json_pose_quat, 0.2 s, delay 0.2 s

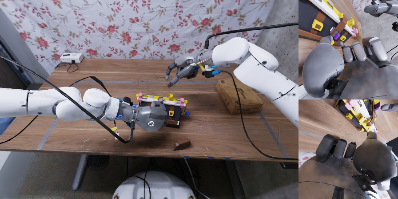R 543 -60 193, -21 49 -85, -97 -3 22, 52, tips -46 -130 238, -45 -195 239, -13 -138 139, 5 -143 129, 24 -149 124. L 434 -9 104, 82 -28 -50, -28 -96 8, 30, tips -56 148 225, -56 187 225, -25 148 130, -6 153 123, 13 163 111. Camera 39 18 617, 69 2 -73, 1 -100 -1
{"right": {"position": [0.543, -0.060, 0.193], "rotation": [0.098, -0.670, 0.689, 0.258], "gripper": 0.052, "thumb": [-0.046, -0.130, 0.238], "index": [-0.045, -0.195, 0.239], "middle": [-0.013, -0.138, 0.139], "ring": [0.005, -0.143, 0.129], "little": [0.024, -0.149, 0.124]}, "left": {"position": [0.434, -0.009, 0.104], "rotation": [0.103, 0.861, -0.102, 0.487], "gripper": 0.030, "thumb": [-0.056, 0.148, 0.225], "index": [-0.056, 0.187, 0.225], "middle": [-0.025, 0.148, 0.130], "ring": [-0.006, 0.153, 0.123], "little": [0.013, 0.163, 0.111]}}

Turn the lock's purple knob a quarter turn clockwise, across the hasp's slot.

{"right": {"position": [0.544, -0.060, 0.193], "gripper": 0.054, "index": [-0.045, -0.194, 0.239], "middle": [-0.013, -0.139, 0.139], "ring": [0.005, -0.144, 0.129]}, "left": {"position": [0.444, -0.014, 0.100], "rotation": [0.100, 0.859, -0.112, 0.489], "gripper": 0.029}}
